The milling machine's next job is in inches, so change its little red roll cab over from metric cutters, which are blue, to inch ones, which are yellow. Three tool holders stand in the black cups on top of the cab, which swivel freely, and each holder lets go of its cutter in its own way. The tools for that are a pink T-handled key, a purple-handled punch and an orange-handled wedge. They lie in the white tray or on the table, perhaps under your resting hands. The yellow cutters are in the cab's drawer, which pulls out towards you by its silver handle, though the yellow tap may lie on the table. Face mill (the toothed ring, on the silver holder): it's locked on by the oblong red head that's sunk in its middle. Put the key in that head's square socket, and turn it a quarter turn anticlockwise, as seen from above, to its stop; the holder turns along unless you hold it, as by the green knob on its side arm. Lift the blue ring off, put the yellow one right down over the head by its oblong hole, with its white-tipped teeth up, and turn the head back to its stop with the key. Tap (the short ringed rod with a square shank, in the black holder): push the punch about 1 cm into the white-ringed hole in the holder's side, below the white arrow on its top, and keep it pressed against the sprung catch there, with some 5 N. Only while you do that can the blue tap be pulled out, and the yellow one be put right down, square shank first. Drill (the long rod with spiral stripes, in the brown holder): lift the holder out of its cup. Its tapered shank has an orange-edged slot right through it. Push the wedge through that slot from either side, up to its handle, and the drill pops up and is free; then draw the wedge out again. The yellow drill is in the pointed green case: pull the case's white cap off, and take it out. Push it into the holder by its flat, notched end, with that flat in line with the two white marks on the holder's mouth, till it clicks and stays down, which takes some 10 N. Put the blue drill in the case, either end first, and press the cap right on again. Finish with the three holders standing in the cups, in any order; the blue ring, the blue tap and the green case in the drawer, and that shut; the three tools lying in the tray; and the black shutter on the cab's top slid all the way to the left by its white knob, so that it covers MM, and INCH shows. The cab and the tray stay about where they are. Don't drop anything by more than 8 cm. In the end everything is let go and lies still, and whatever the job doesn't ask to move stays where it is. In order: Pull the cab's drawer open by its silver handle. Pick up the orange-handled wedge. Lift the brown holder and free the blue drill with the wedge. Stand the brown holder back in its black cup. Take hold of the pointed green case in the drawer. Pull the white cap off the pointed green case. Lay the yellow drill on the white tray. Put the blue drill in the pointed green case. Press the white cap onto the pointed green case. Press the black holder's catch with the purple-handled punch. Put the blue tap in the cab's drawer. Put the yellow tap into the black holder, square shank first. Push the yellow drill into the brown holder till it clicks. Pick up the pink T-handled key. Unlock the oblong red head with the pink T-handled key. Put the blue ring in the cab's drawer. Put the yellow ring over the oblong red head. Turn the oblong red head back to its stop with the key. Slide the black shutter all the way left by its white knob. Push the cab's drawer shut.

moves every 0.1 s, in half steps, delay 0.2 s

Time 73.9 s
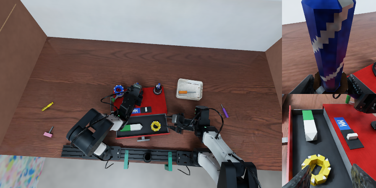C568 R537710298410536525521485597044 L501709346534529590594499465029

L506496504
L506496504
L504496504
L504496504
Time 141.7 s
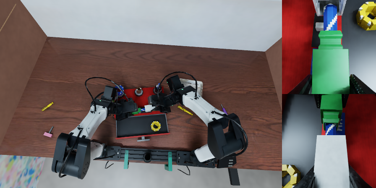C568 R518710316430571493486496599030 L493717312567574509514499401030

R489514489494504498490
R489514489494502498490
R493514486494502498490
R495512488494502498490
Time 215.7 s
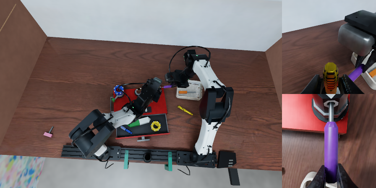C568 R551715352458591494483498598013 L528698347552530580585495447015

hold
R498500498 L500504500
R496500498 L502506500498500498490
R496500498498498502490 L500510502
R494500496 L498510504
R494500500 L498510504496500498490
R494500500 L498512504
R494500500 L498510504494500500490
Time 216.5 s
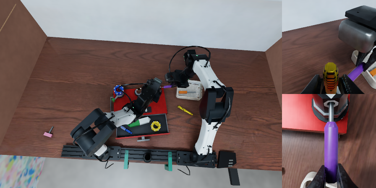C568 R551715352458591494483498598013 L528699347552531580585495447015

R494500500 L498514504
R494500500 L498512504
R494500500 L498508506
R496500500 L498500504
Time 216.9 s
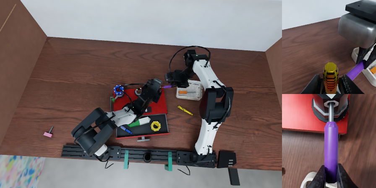C568 R551715352458591494483499598013 L528701347551533579585495447015

R496500500 L498500504
R496500500 L498500504
L498500504
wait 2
L500498504
L500498504
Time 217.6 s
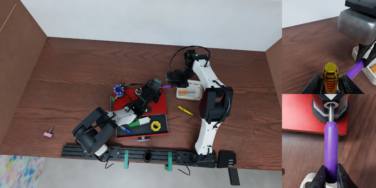C568 R551715352457590494482498598013 L528702347551533579585495447015

L500498504
L500496504
L500496504
L500494504
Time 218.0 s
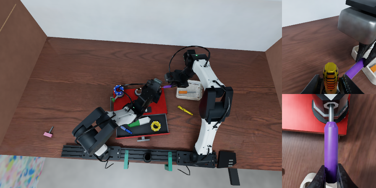C568 R551715352457590494482498598013 L528702347552533579585494447015

L500494502
L498506498500498502490
L496514494
L493520490500496504490
L495526486502498502490
L495526486
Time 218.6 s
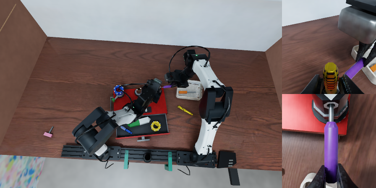C568 R551715352457590494482498598013 L528703347552534579585494447015

L493528486502498502490
L495526490502498502490
L497522492504496502490
L500522494
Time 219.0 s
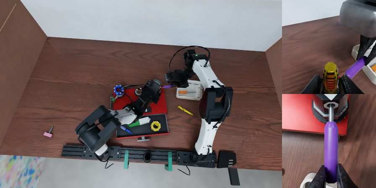C568 R551715352457590494482498598013 L528704347552531579585493447015

L500524494502498502490
L500518494
L499516492
L499514492
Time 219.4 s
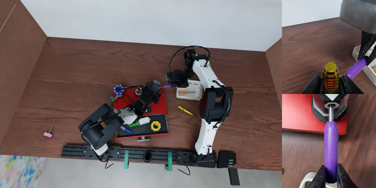C568 R551715352458591494482498598013 L529706348552529580585493448015

L499514492
L499514492
L499514490
L499514490
L499514492
L499514492
L499514492
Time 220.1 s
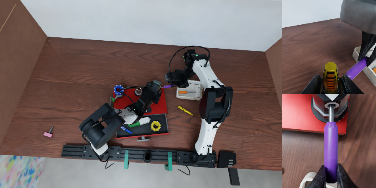C568 R551715352458591494482498598013 L529706348551528581585493448015

L499514492
L500512494
L500512494
L498512494
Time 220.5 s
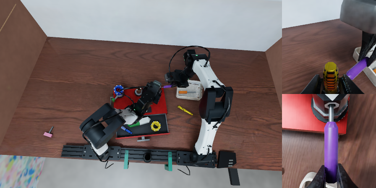C568 R551715352458591494482498598013 L529706348551528581586493449015

L498512494
L498512494
L498510496
L498510496
L498510496
L498510496
L498510496
L498510496
L498508498
L498508498
L498508498
L498508498
L498508498
L498506498
L500506498
L500506498
L498506498
L498506498
L498506498
L498506498500500500520
L498506498500500500520
R504502502 L500502498500500500515
R506504504500500498490 L506460506507500491500
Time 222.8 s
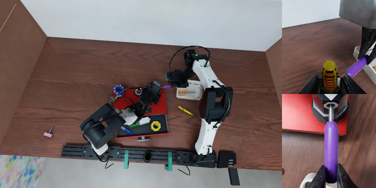C568 R551715352457590494482499598013 L527711346550533580586495448033

R521508509 L502452496507500491500
R535510514500498496490 L495446484507500489500
R553508517 L484440469509502489500
R569506520503498490490 L480422465513500483500
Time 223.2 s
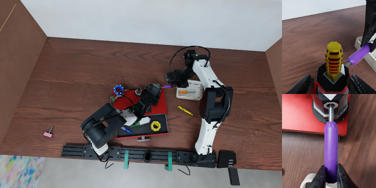C568 R551716352455589492482500598013 L526712344550536579585496448033

R580504521507498488490 L468412470515500483500
R584502521507498484490 L454418477513498485500
R584500523509500481490 L439430484511496487500
R586500526511502481490 L431436488509494489500
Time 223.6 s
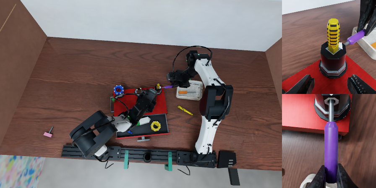C568 R553717352452587489480501598013 L520710335551537577584496446033

R586500526511504479490 L423440493509492491500
R579504519509502477490 L450438503513494489500
R593512518506506476490 L452438503513496489530
R610516521506510474490 L442448500509494491530
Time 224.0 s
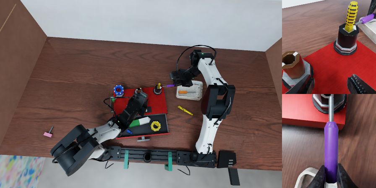C568 R556715354449586492481498598013 L507709330548540578586496449033

R624520522506512472490 L426448495509494491515
R612518521506510472490 L452440503513496489500
R620520520506512470490 L452440503513496489500
R632522519504514468490 L442444500512496493500
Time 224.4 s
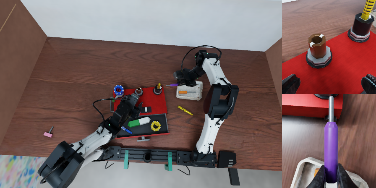C568 R563717355449586494486498599013 L496710327545545577587496452064

R648526520504520468490 L426440497514494493500
R633524517504516466490 L452436503518498493500
R617526508502512466490 L456440501516500495500
R605528505500508468490 L444450496512498499500
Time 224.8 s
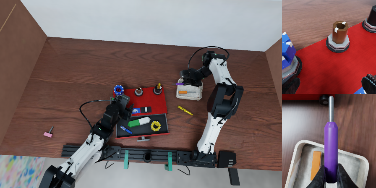C568 R573718357448586499494498600013 L484708324541547578590495456064

R602532503498508468490 L430448497512496501500
R602532501498508468490 L450434503520500499500
R590530500498504468490 L454440501516502501500
R578532497498502468490 L446444498512502501500
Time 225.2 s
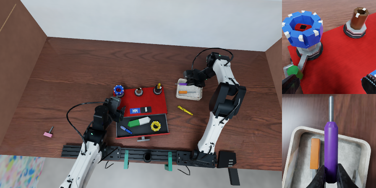C568 R577721357449586500498499600013 L472712320535555576592494462064

R572536493498500468490 L434442498512502503500
R571536489496500470490 L452428509520506505500
R569542483492500470490 L454428509522512507500
R569546485494500470490 L444438502518512507500
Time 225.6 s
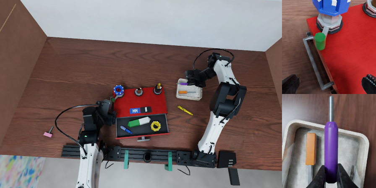C568 R578722358449586501498498600013 L461715315532563571594489468064

R569550485494500470490 L430446499517510509500
R569546483492500470490 L445442510523514513500
R569544485494502470490 L439442512525518520500
R569546489496502468490 L424448507524516523500
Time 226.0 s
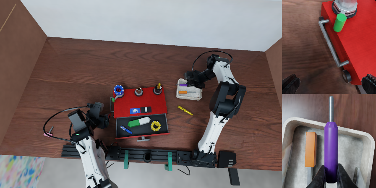C568 R578726358449586500498498600013 L452717310533567566594482471064

R569548487496502468490 L408456502522514527500
R569542487494502470490 L418456509524514530500
R571540487494502470490 L414460506522516537500
R572538491496502468490 L404466498516514537500
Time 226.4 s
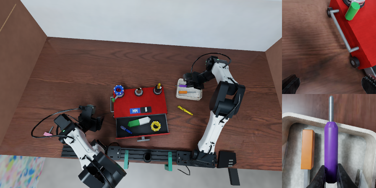C568 R578729358449586502498497600013 L443717305536569563593478470064

R572536493498502468490 L389474493513512539500
R572534491496502468490 L404478496510512537500
R571530489496502468490 L399482491507510540500
R572530491496502468490 L391482483502508538500
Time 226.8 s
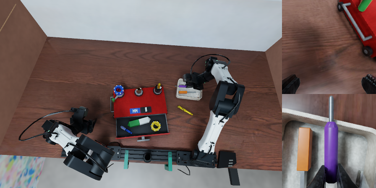C568 R578731358450586503498495600013 L434717302536570562593482467064

R572528491496502468490 L380486478500506536500
R572526491496502470490 L397486483500506534500
R572526491496502470490 L396488479498506534500
R572526491496502468490 L390488475496504532500
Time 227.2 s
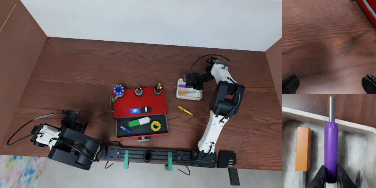C568 R578731359450586503497495600013 L422717299533573560593486466064

R570526491496502470490 L378490470494502532500
R569526489496502470490 L398488477494502530500
R569526489494502470490 L398488475494502528500
R563526486492502470490 L392488471492500529500
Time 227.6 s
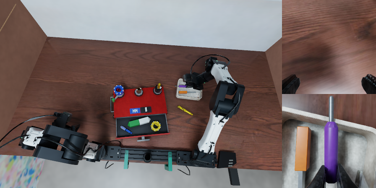C568 R579731359450586504498493600013 L411719295530577557593490465064

R549524487492500472490 L378490466490498529500
R539522487492498472490 L400488472492498527500
R537522488492498474490 L400488470490498527500
R537522488492498474490 L391486465490496525500
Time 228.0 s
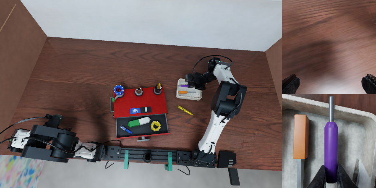C568 R582731359451587506500493600013 L399720291527580553593492465064

R535522488492498474490 L377488460488494525500
R535522488492498474490 L400486466490494525500
R535522488492498474514 L402488466488496525500
R535522488492498474508 L393490463488494525500
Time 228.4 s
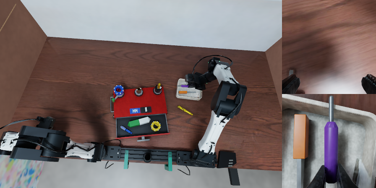C568 R582731359451587506500493600013 L388721287523584549594493467064

R529518488493498478505 L383492460486494525500
R510490501502500494500 L403508464487496521500
R499470512508500501500 L420522471487498519500
R495446518510502503500 L442524478491498517500
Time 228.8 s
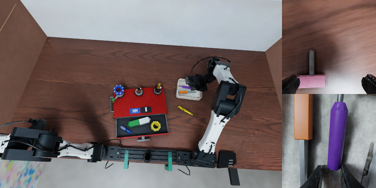C568 R588736357463593501497498600021 L378724283520587545595494468064

R498424524514504501500 L453516481495498518500
R493404522512504501500 L457498485497498520500
R485386519512506503500 L463492486497498518500
R468388504512510501500 L467490486497496516500
